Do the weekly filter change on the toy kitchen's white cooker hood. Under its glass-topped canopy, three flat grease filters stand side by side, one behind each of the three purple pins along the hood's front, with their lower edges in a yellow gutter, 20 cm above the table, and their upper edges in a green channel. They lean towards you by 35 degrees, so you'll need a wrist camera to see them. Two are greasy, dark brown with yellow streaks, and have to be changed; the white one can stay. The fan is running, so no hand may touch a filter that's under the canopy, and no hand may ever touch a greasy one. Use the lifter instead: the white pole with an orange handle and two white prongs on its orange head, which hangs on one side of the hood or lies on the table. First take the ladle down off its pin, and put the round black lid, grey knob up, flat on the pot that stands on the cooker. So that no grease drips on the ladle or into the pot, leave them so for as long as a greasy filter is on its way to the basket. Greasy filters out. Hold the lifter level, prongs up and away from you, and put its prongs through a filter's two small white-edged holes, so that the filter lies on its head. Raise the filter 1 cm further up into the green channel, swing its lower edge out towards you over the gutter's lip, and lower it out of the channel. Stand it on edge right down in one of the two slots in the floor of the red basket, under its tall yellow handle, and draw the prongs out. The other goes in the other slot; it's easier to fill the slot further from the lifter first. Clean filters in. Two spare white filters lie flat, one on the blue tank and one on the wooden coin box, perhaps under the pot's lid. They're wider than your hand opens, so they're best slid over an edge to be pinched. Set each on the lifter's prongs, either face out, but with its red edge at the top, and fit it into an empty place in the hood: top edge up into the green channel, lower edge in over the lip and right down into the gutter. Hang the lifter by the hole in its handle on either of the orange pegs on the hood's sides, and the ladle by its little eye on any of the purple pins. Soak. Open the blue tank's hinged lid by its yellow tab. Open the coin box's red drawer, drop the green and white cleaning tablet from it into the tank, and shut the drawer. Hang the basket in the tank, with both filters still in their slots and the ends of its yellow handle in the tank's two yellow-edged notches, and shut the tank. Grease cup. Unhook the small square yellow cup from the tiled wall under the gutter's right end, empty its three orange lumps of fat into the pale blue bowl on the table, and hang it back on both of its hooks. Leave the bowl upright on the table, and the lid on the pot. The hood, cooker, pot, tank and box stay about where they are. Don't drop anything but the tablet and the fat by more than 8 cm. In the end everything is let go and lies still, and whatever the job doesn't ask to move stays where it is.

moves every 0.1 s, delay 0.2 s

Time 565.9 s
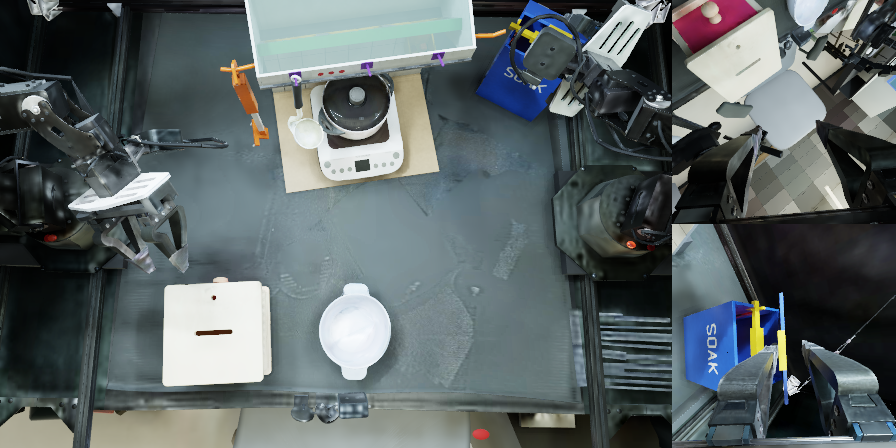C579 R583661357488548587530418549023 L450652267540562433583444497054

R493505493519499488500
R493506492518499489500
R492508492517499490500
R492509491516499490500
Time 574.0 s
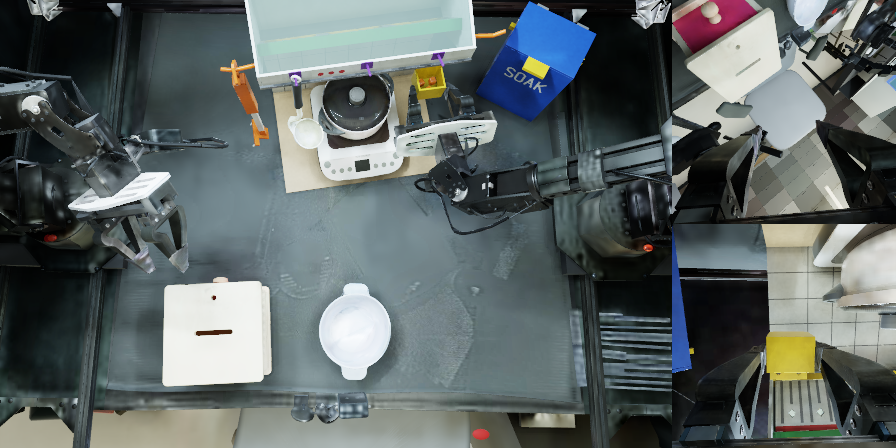C579 R539683344486540591401500485044 L450652267540562433583444497054

R497493456501493501490
R484497457501483502490
R473501459501475502490
R468503458501471502490
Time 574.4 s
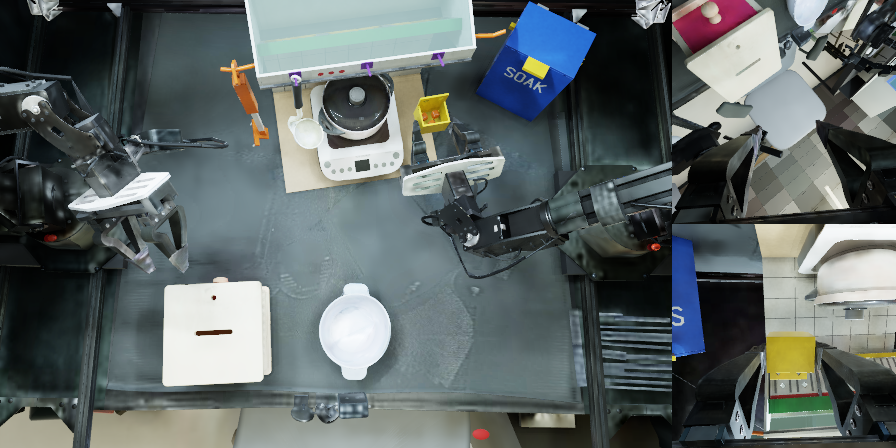C579 R537682328478539589403499476044 L450652267540562433583444497054

R468503456501470502490
R470504452501470501490
R471505449501470501490
R473505448501470500490
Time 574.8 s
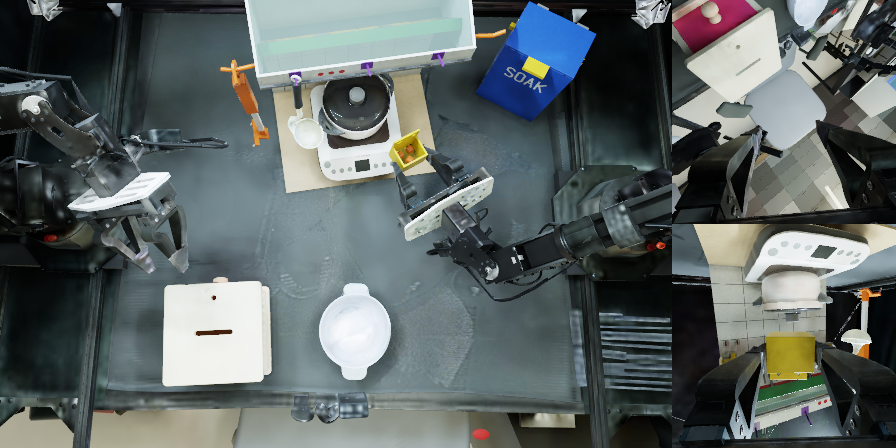C579 R526684313448538576417498444044 L450652267540562433583444497054

R475506447501470500490
R478506446500471499490
R480506444500471499490
R480502441500472500490
